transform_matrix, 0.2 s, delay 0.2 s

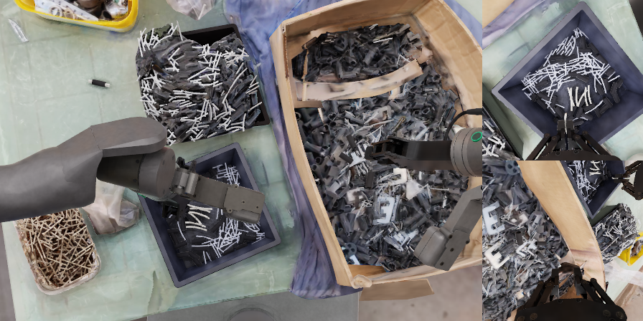R 311 -151 179, 10 57 -82, 14 81 58, 19. L 258 110 75, -3 -18 -98, -97 23 -1, 2. Camera 163 29 1059, 15 1 -99, 4 -100 0
right matrix: -0.984 0.145 0.104 0.311 0.178 0.805 0.566 -0.151 -0.002 0.575 -0.818 0.179; gripper: 0.019
left matrix: -0.227 -0.973 -0.035 0.258 -0.957 0.229 -0.177 0.110 0.180 -0.007 -0.984 0.075; gripper: 0.002

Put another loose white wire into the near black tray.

right matrix: -0.984 0.144 0.105 0.311 0.178 0.805 0.566 -0.151 -0.003 0.575 -0.818 0.179; gripper: 0.020
left matrix: -0.224 -0.974 -0.042 0.251 -0.958 0.228 -0.175 0.100 0.180 0.001 -0.984 0.029; gripper: 0.000
